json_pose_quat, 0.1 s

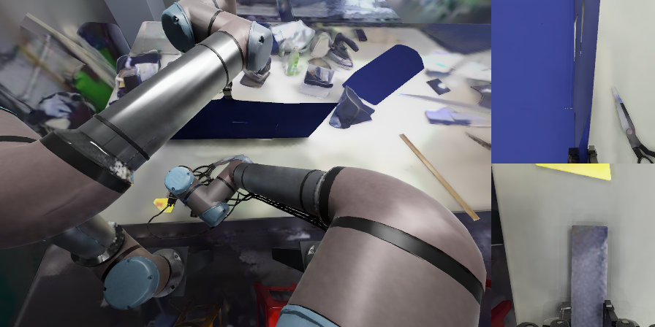R 246 182 18, -1 0 -100, 99 -14 0, 29. L 588 48 310, 0 0 -100, -100 1 0, 9. Camera 77 13 769, 44 -4 -90, -4 -100 2
{"right": {"position": [0.246, 0.182, 0.018], "rotation": [0.000, -0.755, -0.656, 0.004], "gripper": 0.029}, "left": {"position": [0.588, 0.048, 0.310], "rotation": [0.002, -0.703, 0.711, -0.001], "gripper": 0.009}}

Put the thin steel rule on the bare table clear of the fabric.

{"right": {"gripper": 0.047}, "left": {"gripper": 0.000}}
